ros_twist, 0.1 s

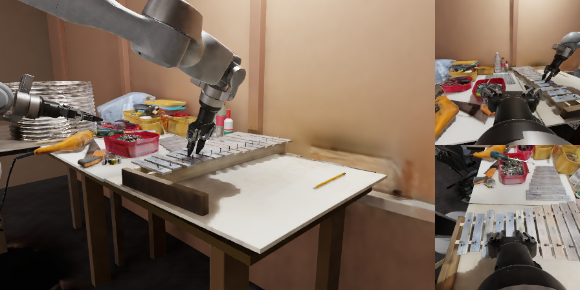R 597 -57 68, -2 44 -90, 100 5 0, 32. L 423 225 169, 95 -13 -27, -13 -99 -1, 102. Camera -57 -851 334, 67 70 -23, 72 -69 0

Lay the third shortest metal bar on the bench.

right_twist: {linear: {x: 0.000, y: 0.000, z: 0.000}, angular: {x: -0.02, y: 0.01, z: 0.04}}
right_gripper: {position: 0.015}
left_twist: {linear: {x: 0.000, y: 0.000, z: 0.000}, angular: {x: 0.00, y: 0.00, z: 0.00}}
left_gripper: {position: 0.102}
